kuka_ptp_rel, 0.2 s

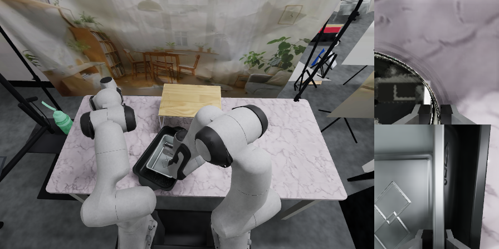R joints 26 16 11 -156 -4 176 106, 315 35 63, 4 8 -100, -36 -93 -9, 3. L joints 14 60 8 -75 -10 134 -27, 691 468 13, 0 -1 -100, 99 11 0, 9. Camera -180 -26 1122, 57 2 -82, 4 -100 0

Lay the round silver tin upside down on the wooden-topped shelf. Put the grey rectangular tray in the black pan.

R: PTP_REL {A1 -0.08, A2 -0.08, A3 0.08, A4 -0.06, A5 0.09, A6 -0.03, A7 -0.12}
R: GRIP(0.0)
L: GRIP(0.0)
